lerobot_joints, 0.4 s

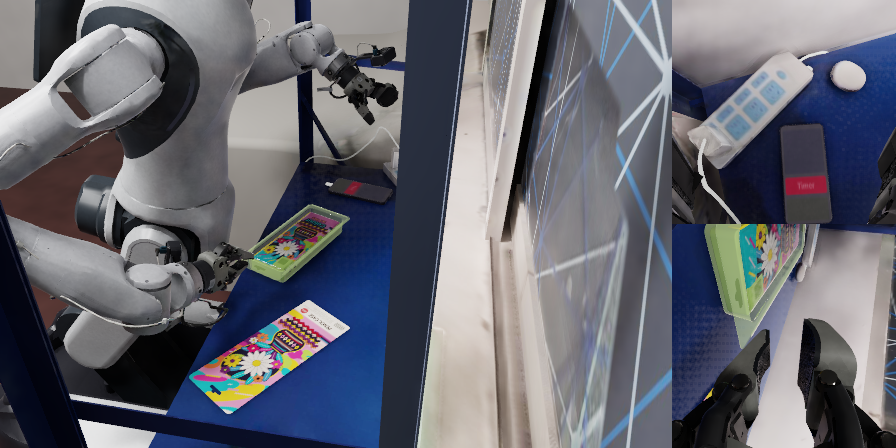R joints -139 -48 87 -115 -170 26 -36, 131 -115 92, 36 90 -26, 10 24 97, 20. L joints 109 -80 -123 -134 52 -31 -61, 351 348 224, 79 -21 -58, -27 -96 -3, 121. Camera 490 -1023 803, -16 82 -55, 98 19 0
{"right_j1.pos": -139.3, "right_j2.pos": -47.6, "right_j3.pos": 86.6, "right_j4.pos": -114.5, "right_j5.pos": -169.6, "right_j6.pos": 26.2, "right_j7.pos": -35.9, "right_grip.pos": 16, "left_j1.pos": 109.2, "left_j2.pos": -80.2, "left_j3.pos": -123.3, "left_j4.pos": -134.1, "left_j5.pos": 51.5, "left_j6.pos": -30.9, "left_j7.pos": -60.6, "left_grip.pos": 100}

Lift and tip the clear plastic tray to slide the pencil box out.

{"right_j1.pos": -137.0, "right_j2.pos": -48.3, "right_j3.pos": 84.8, "right_j4.pos": -112.4, "right_j5.pos": -170.4, "right_j6.pos": 26.8, "right_j7.pos": -36.3, "right_grip.pos": 16, "left_j1.pos": 109.2, "left_j2.pos": -80.2, "left_j3.pos": -123.3, "left_j4.pos": -134.1, "left_j5.pos": 51.5, "left_j6.pos": -30.9, "left_j7.pos": -60.6, "left_grip.pos": 100}
